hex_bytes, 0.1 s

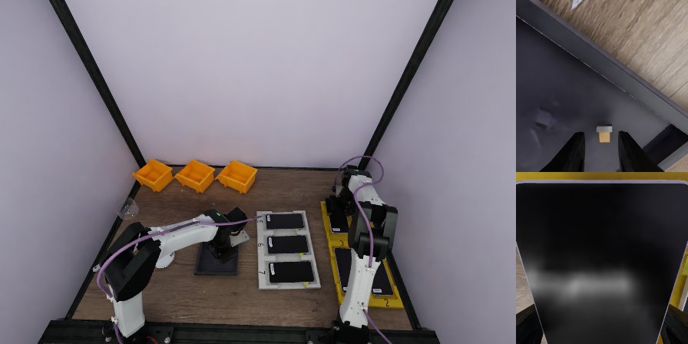R 355 812 524, 0 100 4, 100 0 -4, 76. L -110 822 343, 2 100 2, 59 1 -81, 22. Camera 859, 1 73 69, 100 -1 0

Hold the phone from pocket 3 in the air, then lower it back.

7FE7FE8098007F47FB9A3800800800800800800BFC
